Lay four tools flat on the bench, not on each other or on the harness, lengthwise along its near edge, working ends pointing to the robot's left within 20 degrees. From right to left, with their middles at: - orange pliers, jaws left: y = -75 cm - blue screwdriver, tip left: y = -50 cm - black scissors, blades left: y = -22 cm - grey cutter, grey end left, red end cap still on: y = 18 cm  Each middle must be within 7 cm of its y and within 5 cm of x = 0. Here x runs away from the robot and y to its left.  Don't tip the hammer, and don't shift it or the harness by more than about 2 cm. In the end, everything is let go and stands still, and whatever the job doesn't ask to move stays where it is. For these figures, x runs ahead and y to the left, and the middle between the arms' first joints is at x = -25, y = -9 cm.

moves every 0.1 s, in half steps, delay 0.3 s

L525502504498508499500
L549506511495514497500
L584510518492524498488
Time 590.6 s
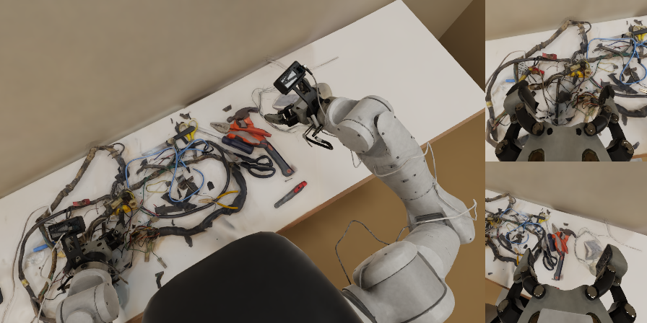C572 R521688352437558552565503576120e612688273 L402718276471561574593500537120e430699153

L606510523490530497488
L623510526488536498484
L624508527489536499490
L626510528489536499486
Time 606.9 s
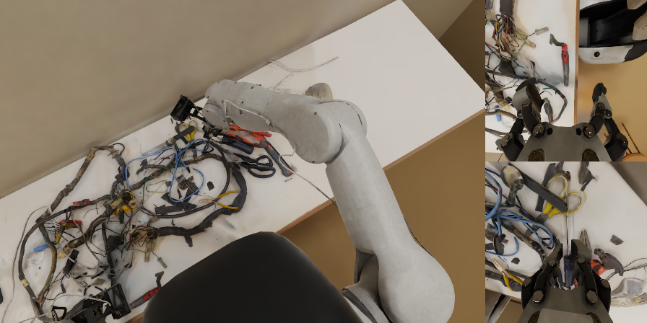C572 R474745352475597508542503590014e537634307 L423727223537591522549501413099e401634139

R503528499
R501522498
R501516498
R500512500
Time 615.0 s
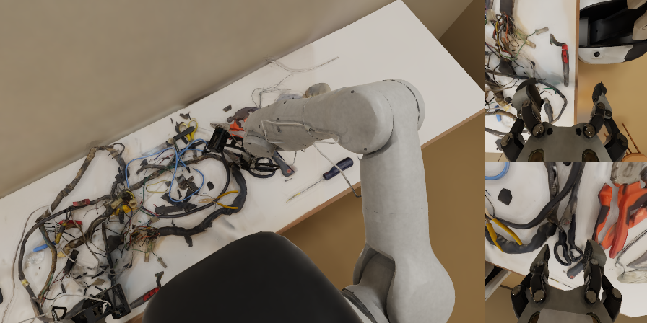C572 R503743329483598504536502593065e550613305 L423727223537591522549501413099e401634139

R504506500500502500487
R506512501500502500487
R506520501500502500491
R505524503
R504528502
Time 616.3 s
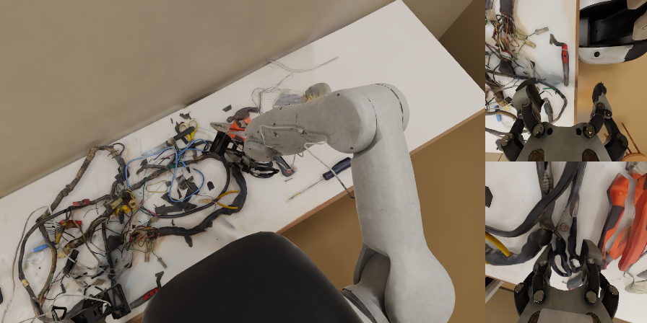C572 R504752329483598505537502593052e548620307 L423727223537591522549501413099e401634139

R503502499500500500460
R503502499500500500460
hold
hold
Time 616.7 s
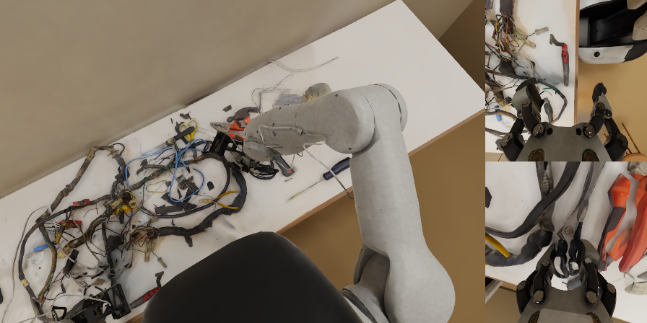C572 R503752329483598504537502593041e547620307 L423727223537591522549501413099e401634139

hold
R503482499
R503462499
R498438504
R493428508
R494436506
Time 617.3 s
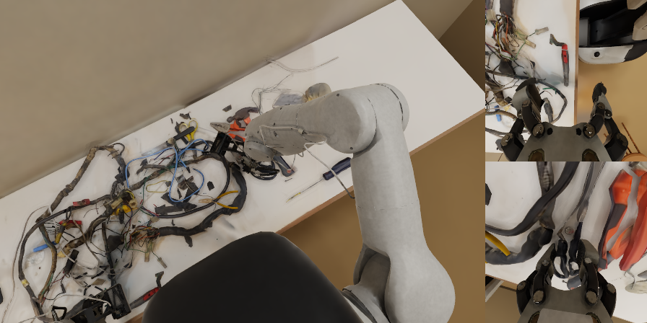C572 R504751328484599504537503593041e548619307 L423727223537591522549501413099e401634139

R495448504
R496470503
R495488504
R497496501
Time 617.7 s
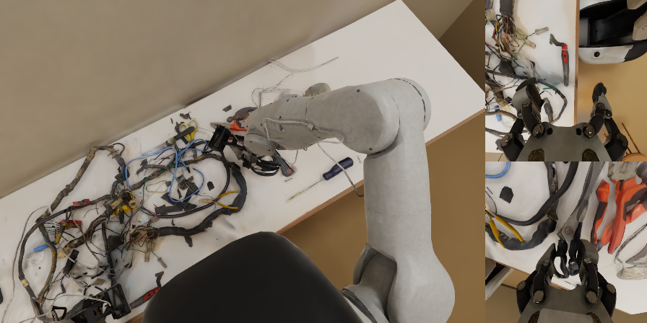C572 R504741329484599504537502593041e551611304 L423727223537591522549501413099e401634139

R497496501
R497496501
R497496501
R499496502
R499496502
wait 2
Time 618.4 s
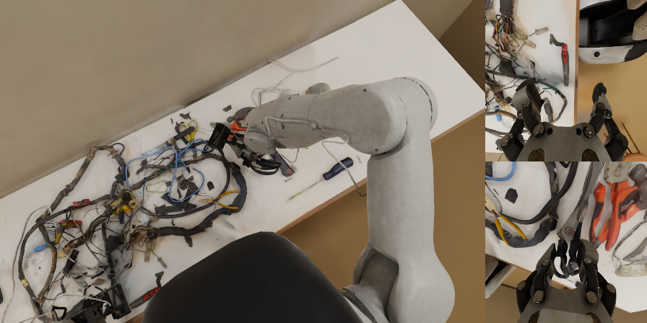C572 R504738329483598504537502593040e552609303 L423727223537591522549501413099e401634139

hold
R501496482500488500490
R502494462500476500490
R503492440500464500490
R505490428501456498490
R505492419501452498490
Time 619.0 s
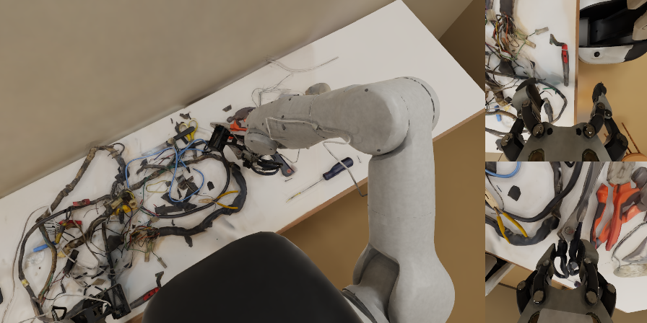C572 R504737327483598503532502595040e552608303 L423727223537591522549501413099e401634139

R505496416500450500490
R506500414500450500490
R503500415500450500490
R503502415500448500490
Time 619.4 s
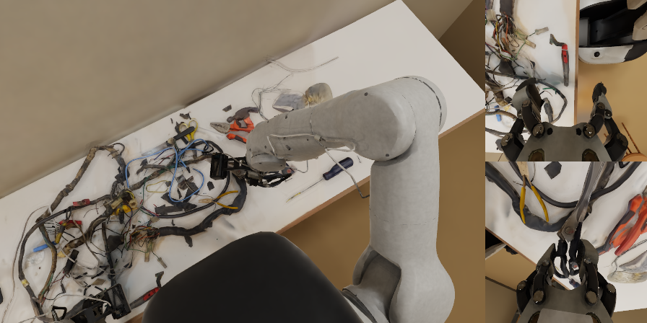C572 R505735312483599498501502600040e551603299 L423727223537591522549501413099e401634139

R504506413500448500490
R505512412498450499490
R504514413498450499490
R503536431498462499490
